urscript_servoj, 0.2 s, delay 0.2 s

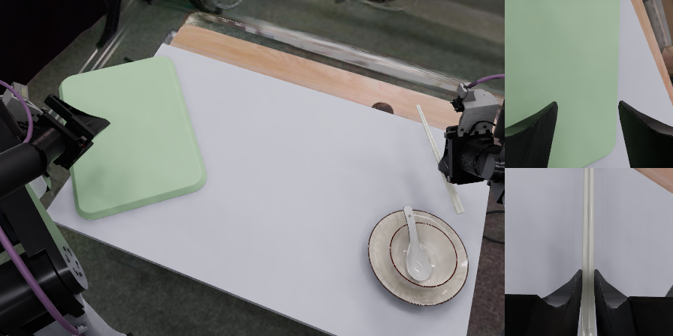R joints 7 130 105 -25 -16 -18, 556 -126 94, 58 35 -74, 51 -86 0, 11. L joints 54 106 62 5 39 -27, 356 519 123, 86 12 -49, 48 -52 71, 62. Camera 37 64 837, 44 18 -88, 37 -93 0
servoj([0.1244, 2.2651, 1.8262, -0.4348, -0.2758, -0.3136]) # right
rq_move(222) # right
servoj([0.9427, 1.8482, 1.0751, 0.0941, 0.6735, -0.4767]) # left
rq_move(74) # left

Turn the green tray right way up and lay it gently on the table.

rq_move(255) # right
servoj([1.0827, 2.0577, 1.2586, 0.1313, 0.9160, -0.5509]) # left
rq_move(73) # left
